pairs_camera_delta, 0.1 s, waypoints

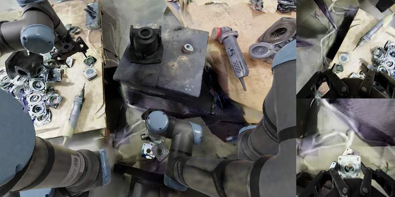R 37 201 802, 2 40 92, 96 -27 10, 76. L -335 -175 725, 3 40 92, -79 57 -22, 88. Camera 871, -2 -40 -92

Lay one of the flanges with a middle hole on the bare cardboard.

R: position x=-2 y=+8 z=-12 rotation rx=-0.1 ry=-0.2 rz=-0.7 grip=-25 | L: position x=+1 y=+1 z=+0 rotation rx=+0.1 ry=-0.1 rz=-0.2 grip=-1
